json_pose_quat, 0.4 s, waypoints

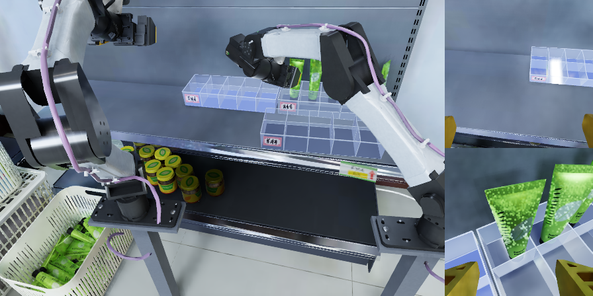R 471 -20 564, 71 -49 -50, -55 -84 3, 54. L 278 356 763, 84 0 -54, 0 -100 -1, 93. Camera -416 1 1016, 75 17 -64, 16 -98 -8
{"right": {"position": [0.471, -0.020, 0.564], "rotation": [0.158, 0.832, -0.240, 0.475], "gripper": 0.054}, "left": {"position": [0.278, 0.356, 0.763], "rotation": [0.004, -0.877, 0.005, -0.480], "gripper": 0.093}}

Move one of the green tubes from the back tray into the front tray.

{"right": {"position": [0.516, -0.050, 0.537], "rotation": [0.153, 0.833, -0.241, 0.474], "gripper": 0.053}, "left": {"position": [0.278, 0.356, 0.764]}}
